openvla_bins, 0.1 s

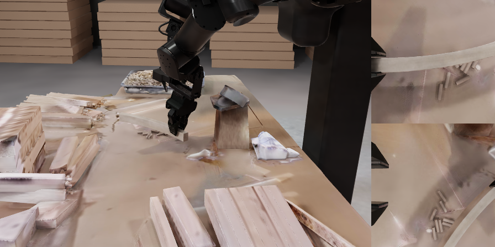R -44 -126 1483, 0 98 19, -100 2 -6, 45. L -28 20 1302, -16 84 52, 71 -27 65, 19. Camera 580, 0 -93 -38

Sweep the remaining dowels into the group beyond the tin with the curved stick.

128 128 128 128 128 128 108 127 129 129 129 141 134 0
